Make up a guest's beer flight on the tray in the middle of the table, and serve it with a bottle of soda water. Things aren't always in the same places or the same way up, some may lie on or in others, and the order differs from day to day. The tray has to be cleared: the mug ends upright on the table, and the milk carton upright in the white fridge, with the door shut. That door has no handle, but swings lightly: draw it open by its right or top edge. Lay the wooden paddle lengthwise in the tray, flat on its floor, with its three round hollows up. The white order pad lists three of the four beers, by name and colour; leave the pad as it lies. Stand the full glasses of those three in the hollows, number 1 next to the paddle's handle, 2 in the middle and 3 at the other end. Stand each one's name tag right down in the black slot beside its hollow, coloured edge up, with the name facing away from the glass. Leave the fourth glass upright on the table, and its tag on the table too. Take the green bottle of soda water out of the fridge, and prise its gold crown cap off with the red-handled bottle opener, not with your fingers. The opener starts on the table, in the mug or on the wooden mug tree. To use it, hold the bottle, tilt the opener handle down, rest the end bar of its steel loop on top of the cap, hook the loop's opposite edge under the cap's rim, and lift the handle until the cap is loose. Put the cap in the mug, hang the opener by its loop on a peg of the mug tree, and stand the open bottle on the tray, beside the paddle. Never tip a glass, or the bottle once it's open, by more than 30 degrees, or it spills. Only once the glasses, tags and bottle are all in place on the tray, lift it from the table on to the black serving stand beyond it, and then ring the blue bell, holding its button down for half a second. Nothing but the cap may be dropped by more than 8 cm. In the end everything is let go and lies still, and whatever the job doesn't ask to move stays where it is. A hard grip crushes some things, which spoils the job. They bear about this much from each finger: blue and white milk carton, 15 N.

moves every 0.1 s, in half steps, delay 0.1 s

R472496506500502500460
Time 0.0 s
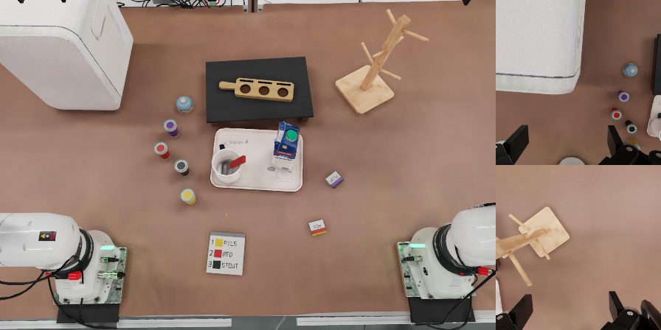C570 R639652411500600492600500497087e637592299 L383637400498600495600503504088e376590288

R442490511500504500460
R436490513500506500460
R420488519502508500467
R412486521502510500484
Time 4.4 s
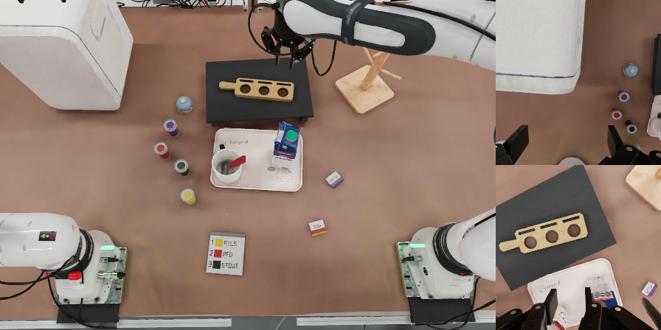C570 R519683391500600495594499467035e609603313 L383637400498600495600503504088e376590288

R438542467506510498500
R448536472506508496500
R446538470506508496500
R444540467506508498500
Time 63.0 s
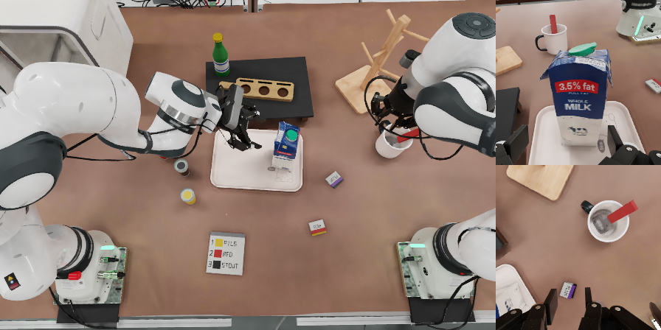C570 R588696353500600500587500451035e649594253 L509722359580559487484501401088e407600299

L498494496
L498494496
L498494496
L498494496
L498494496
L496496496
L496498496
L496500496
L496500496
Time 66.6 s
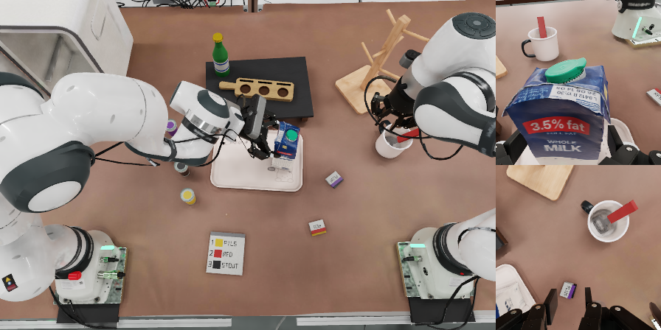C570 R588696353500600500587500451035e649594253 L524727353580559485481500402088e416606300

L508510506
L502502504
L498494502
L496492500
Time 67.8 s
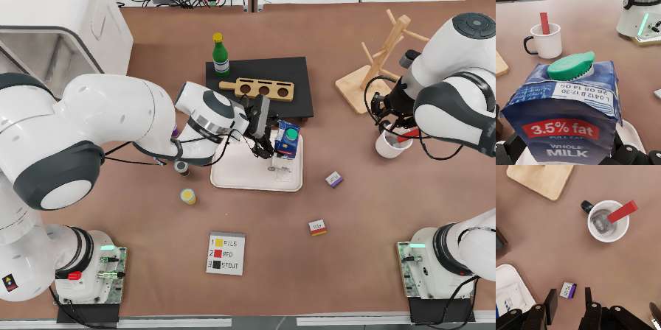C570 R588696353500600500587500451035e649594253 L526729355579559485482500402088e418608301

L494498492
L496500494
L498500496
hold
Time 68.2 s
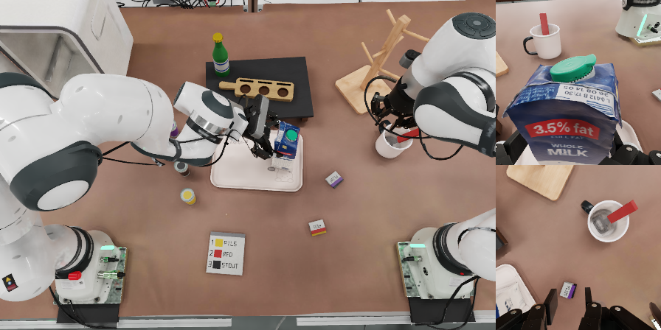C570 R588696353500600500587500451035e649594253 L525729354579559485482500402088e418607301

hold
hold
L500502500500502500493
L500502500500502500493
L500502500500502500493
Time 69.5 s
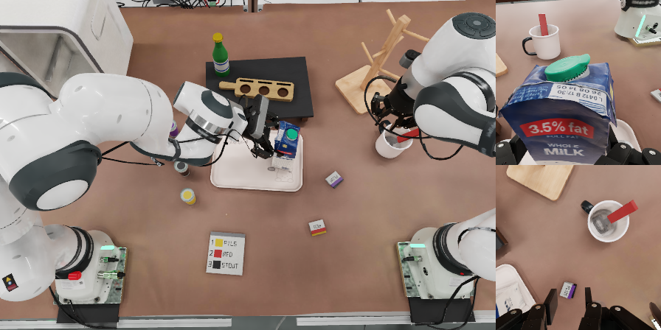C570 R588696353500600500587500451035e649594253 L525728354579559485481500402081e418607301

hold
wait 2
L500502500500500500508
L500500500500500500508
L500500500500500500507
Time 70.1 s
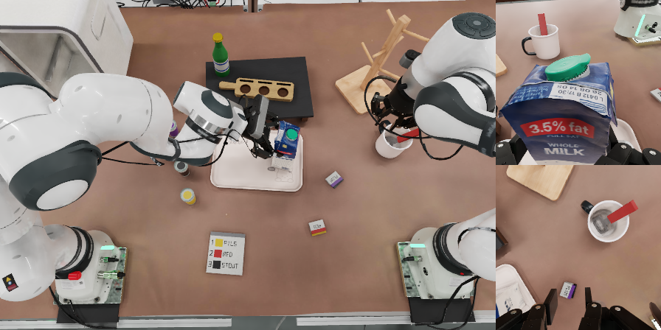C570 R588696353500600500587500451035e649594253 L525728354579559485481500402088e418607301

L502502500
L502502500500500500492
L502502500500500500492
L502502500500500500493
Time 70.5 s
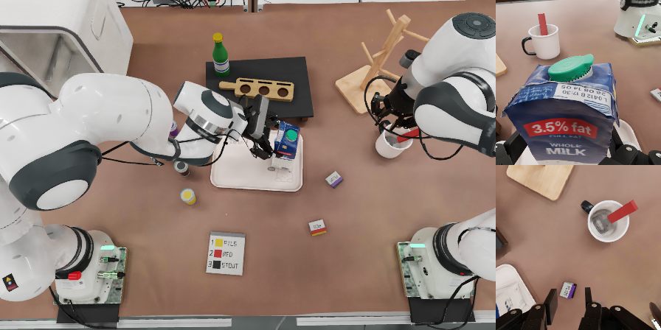C570 R588696353500600500587500451035e649594253 L525728354579559485481500402084e418607301

hold
hold
hold
L502502500500500500507
L500500500500500500507
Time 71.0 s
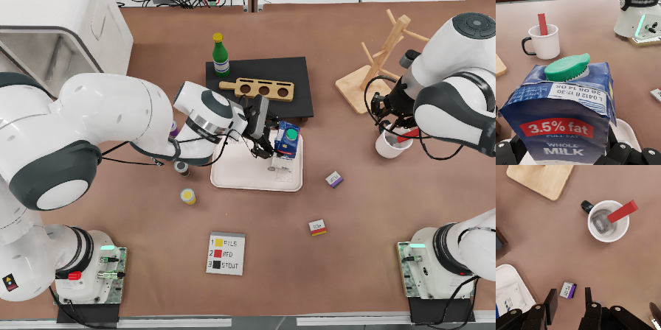C570 R588696353500600500587500451035e649594253 L525728354579559484481500402080e418607301

L500500502500500500507
L502500502
L502500502500500500492
L502502502500500500492
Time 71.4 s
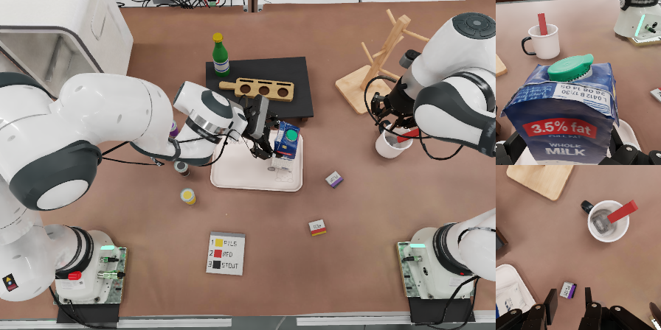C570 R588696353500600500587500451035e649594253 L525729354579559484481500402087e418607301

L502502502500500500492
hold
hold
hold
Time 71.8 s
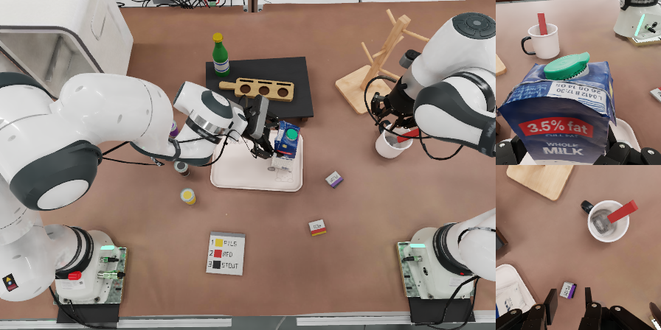C570 R588696353500600500587500451035e649594253 L525729354579559484481500402079e418607301

L502498502500500500507
L502496502500500500507
L502498502500500500507
hold
L500500500500500500492
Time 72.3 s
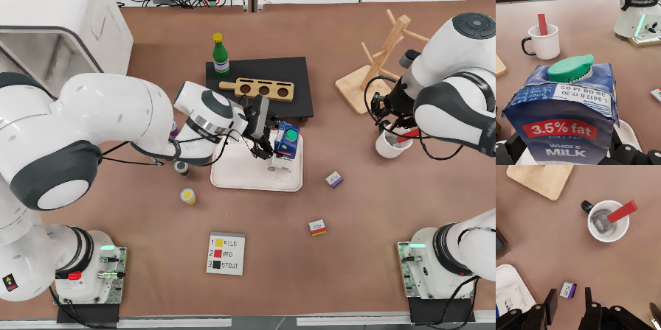C570 R588696353500600500587500451035e649594253 L526729354579559484481500402086e418607301

L500502500500500500492
L500502500500500500493
hold
hold
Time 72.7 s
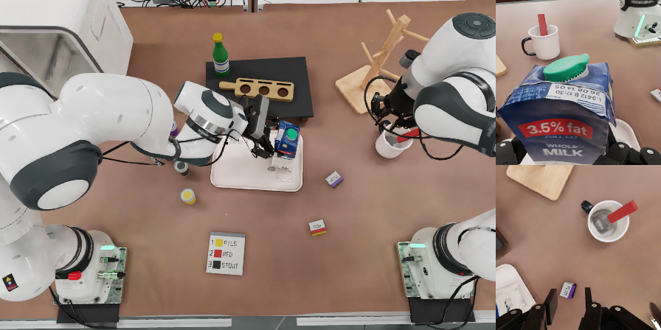C570 R588696353500600500587500451035e649594253 L526729354579559484481500402079e418607301

hold
L498500500500500500508
L498500500500500500508
L498500500500500500507
hold
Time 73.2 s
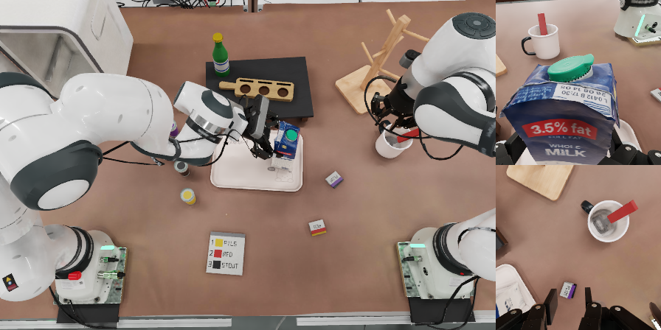C570 R588696353500600500587500451035e649594253 L525729354579559484481500402086e418607301

L500498500500500500492
L500498500500500500492
L500498500500500500492
hold
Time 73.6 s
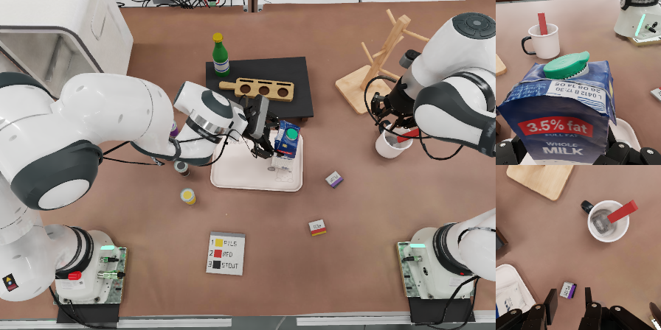C570 R588696353500600500587500451035e649594253 L525729354579559484481500402078e418607301

hold
hold
L500498500500500500508
L500496500500500500508
L500498500500500500507
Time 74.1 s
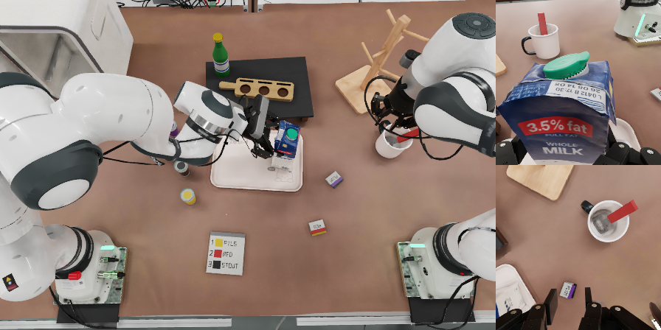C570 R588696353500600500587500451035e649594253 L525729354579559484481500402086e418607301

hold
L500498500500500500492
L500500500500500500492
L500500500500500500493
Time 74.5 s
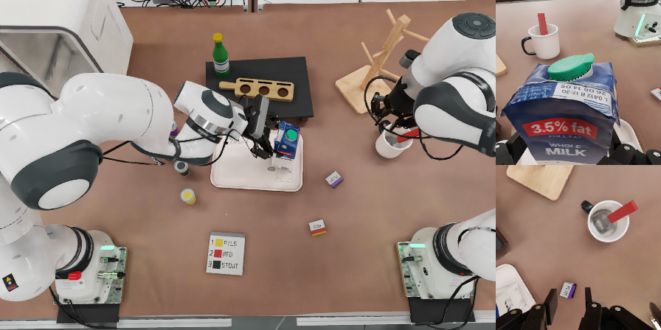C570 R588696353500600500587500451035e649594253 L525729354579559484481500402078e418607301

hold
hold
hold
L500498500500498500507
L500498500500498500507
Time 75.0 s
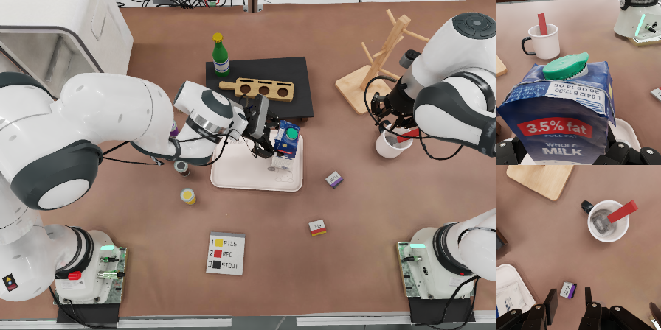C570 R588696353500600500587500451035e649594253 L526729354579559484481500402078e418607301

L500498500500498500507
L500498500
L500500500500498500492
L500500500500498500492
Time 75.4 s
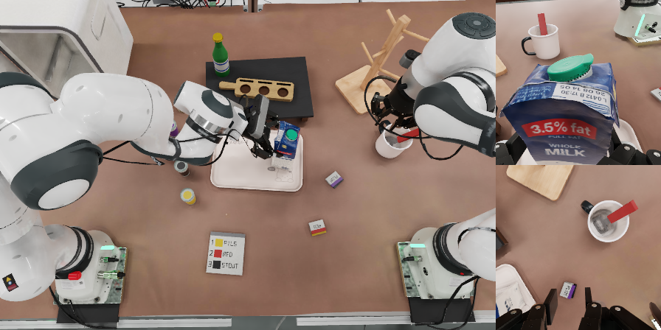C570 R588696353500600500587500451035e649594253 L526729354579559484481500402085e418607301

L500500500500498500493
hold
hold
hold
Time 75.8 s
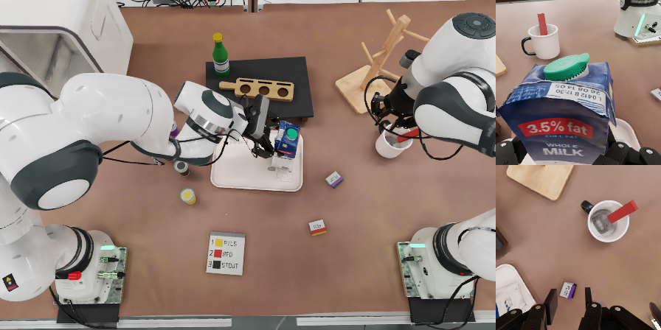C570 R588696353500600500587500451035e649594253 L526729354579559484481500402078e418607301

L498500500500498500507
L498498500500498500507
L498498500500500500507
hold
L500498498500500498492
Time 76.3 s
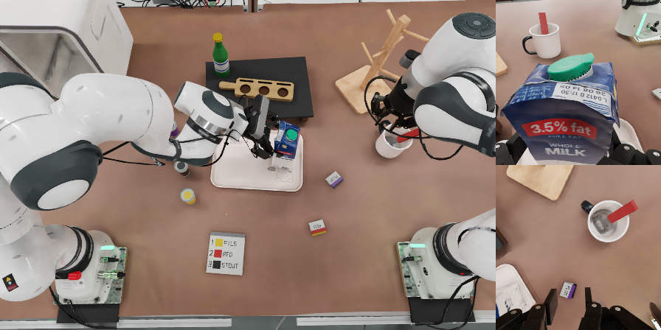C570 R588696353500600500587500451035e649594253 L526729354579559485481500402085e418607301

L500498498500500498492
L500498498500502498493
hold
hold
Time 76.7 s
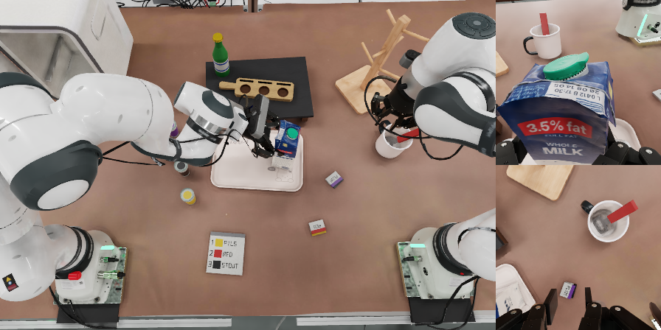C570 R588696353500600500587500451035e649594253 L526729355579559485482500402077e418607301

hold
hold
hold
L498500498500502500507
L498498500500500500507
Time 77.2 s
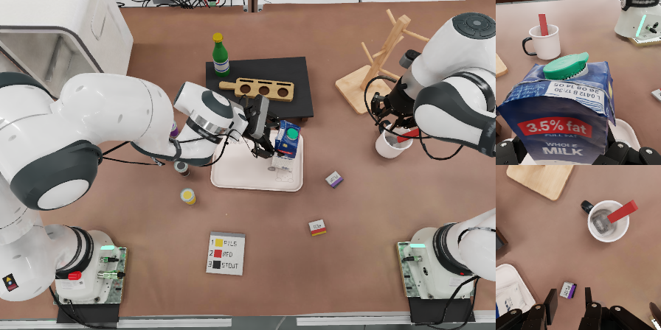C570 R588696353500600500587500451035e649594253 L526729354580559485481500402078e418607301

L498500500500500500507
hold
L498500500500500500492
L498500500500500500492
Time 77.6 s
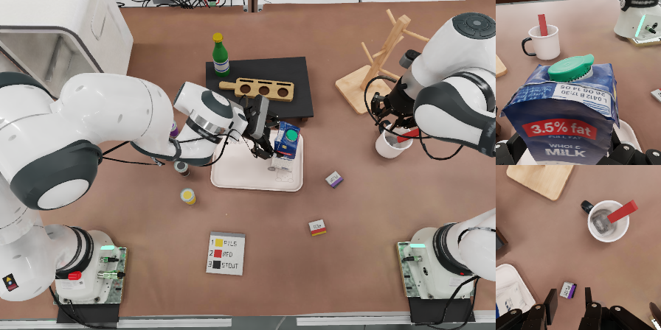C570 R588696353500600500587500451035e649594253 L526729354580558485481500402084e418607301

L498500500500500500493
hold
hold
hold
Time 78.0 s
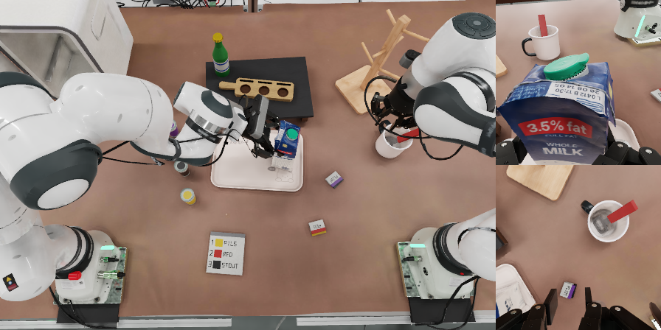C570 R588696353500600500587500451035e649594253 L526729354580558484481500402077e417606301

L498476500
L496450500
L472428506500494502500
L446414511498486502500
L418422513498480504500
L402436511498478504500
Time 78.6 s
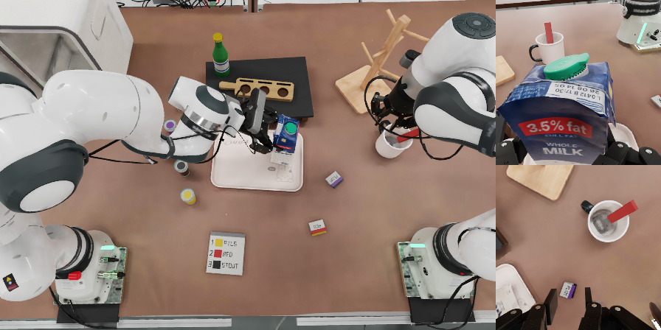C570 R588696353500600500587500451035e649594253 L522719357581558489485501401077e411602298

L400450509498478502500
L402458509498478502500
L406458513496476500500
L410458515498476500500
